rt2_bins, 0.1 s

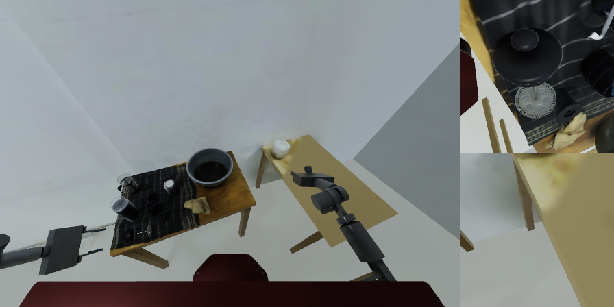R 525 -374 249, 75 -1 -66, -2 -100 -1, 74. L 236 602 132, 41 -37 -83, 91 16 38, 74. Base. Camera 61 1 897, 69 0 -73, 0 -100 0

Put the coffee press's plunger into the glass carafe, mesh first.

0 128 128 128 128 128 128 0 126 130 127 123 130 133 0 128 128 128
